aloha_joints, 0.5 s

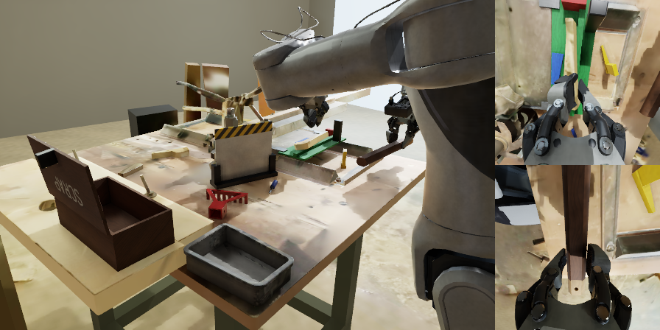R joints -90 32 67 -130 -35 -35 14, 244 -297 74, 2 35 -94, 100 -6 0, 32. L joints 7 -89 -15 -68 18 -17 -67, 446 -156 133, 7 -46 -88, -99 -17 1, 0. Camera -155 789 427, 64 -67 -37, -73 -69 0
[0.115, -1.559, -0.256, -1.184, 0.315, -0.303, -1.175, 0.00, -1.576, 0.559, 1.171, -2.265, -0.615, -0.607, 0.237, 0.27]

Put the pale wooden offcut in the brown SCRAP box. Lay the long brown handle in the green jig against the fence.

[0.104, -1.558, -0.261, -1.031, 0.216, -0.440, -1.268, 0.56, -1.576, 0.559, 1.171, -2.265, -0.615, -0.607, 0.237, 0.00]
